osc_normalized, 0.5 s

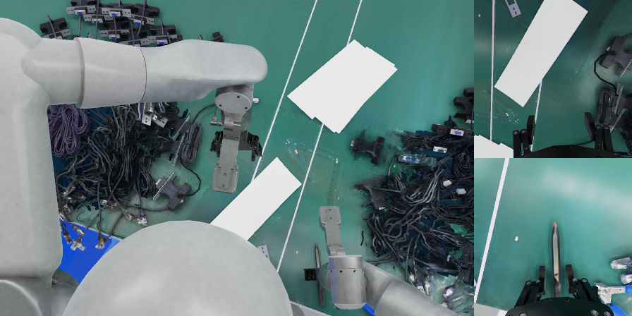R 242 -172 13, 16 6 -99, 36 -93 0, 27. L 398 85 190, -8 -3 -100, -20 98 -1, 67. Camera 73 -26 1044, 34 12 -93, 32 -95 0

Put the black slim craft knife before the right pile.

[0.001, 0.002, 0.001, -0.004, 0.000, 0.000, 0.21, 0.000, 0.000, 0.000, 0.000, 0.000, 0.000, -0.92]
